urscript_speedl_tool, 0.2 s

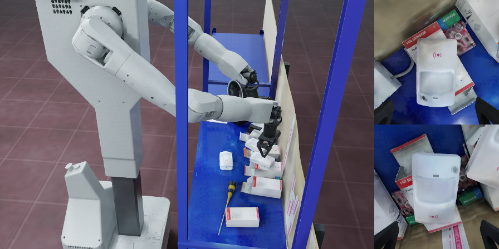R 368 1190 1532, 0 100 0, 51 0 86, 89. L 359 1185 1810, 26 94 -22, -66 0 -75, 89. Base. Head 0 64. Camera 1314, 0 56 83, 100 0 0

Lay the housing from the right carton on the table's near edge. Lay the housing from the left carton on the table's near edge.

speedl(in_tool([-0.005, -0.006, 0.002, 0.01, 0.00, 0.01]), a=5) # right
rq_move(2) # right
speedl(in_tool([0.002, 0.004, 0.001, 0.00, 0.00, 0.00]), a=5) # left
rq_move(2) # left
set_base([0.000, 0.000, 0.00])
set_head([0.00, 0.00])
